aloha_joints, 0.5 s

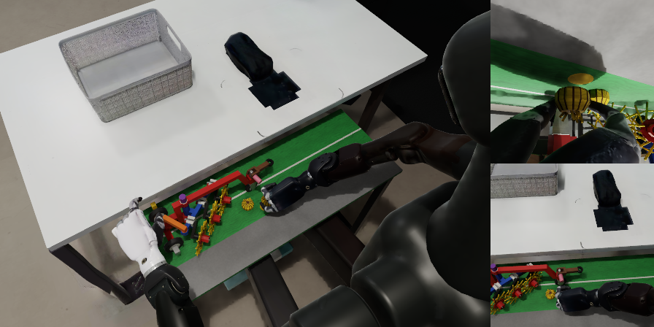R joints -52 -14 94 36 -101 6 -29, 413 51 -103, 61 36 -71, -52 86 -1, 32, tips 1 86 168, -1 136 184, -14 93 121, -32 100 124, -51 106 119. L joints -1 37 -3 -3 25 7 14, 449 363 71, 73 -43 -53, 68 40 62, 51, tips -4 89 165, -5 159 169, 12 111 112, 28 109 113, 48 110 110. Camera -14 345 882, 48 -26 -84, -47 -88 0
[-0.018, 0.647, -0.052, -0.056, 0.436, 0.129, 0.237, 0.53, -0.004, 0.089, 0.165, -0.005, 0.159, 0.169, 0.012, 0.111, 0.112, 0.028, 0.109, 0.113, 0.048, 0.110, 0.110, -0.904, -0.243, 1.649, 0.626, -1.768, 0.104, -0.514, 0.34, 0.001, 0.086, 0.168, -0.001, 0.136, 0.184, -0.014, 0.093, 0.121, -0.032, 0.100, 0.124, -0.051, 0.106, 0.119]

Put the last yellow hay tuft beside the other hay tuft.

[-0.022, 0.643, -0.050, -0.057, 0.436, 0.129, 0.237, 0.60, -0.004, 0.089, 0.165, -0.005, 0.158, 0.169, 0.012, 0.111, 0.112, 0.028, 0.109, 0.113, 0.048, 0.110, 0.110, -0.894, -0.237, 1.635, 0.629, -1.777, 0.087, -0.521, 0.00, 0.001, 0.086, 0.168, -0.001, 0.136, 0.184, -0.014, 0.093, 0.121, -0.032, 0.100, 0.124, -0.051, 0.106, 0.119]
